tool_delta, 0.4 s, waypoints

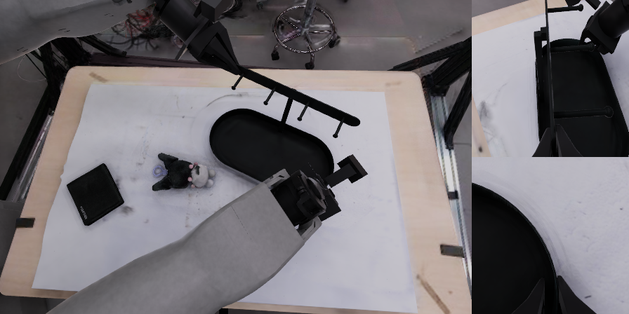R 158 535 102, 41 88 23, 48 0 -88, 10. L -15 369 300, 71 54 -45, -53 -1 -85, 4. Camera 555, -3 94 33, 100 3 0

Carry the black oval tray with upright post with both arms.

R510498471501500499490 L525500484503499501496
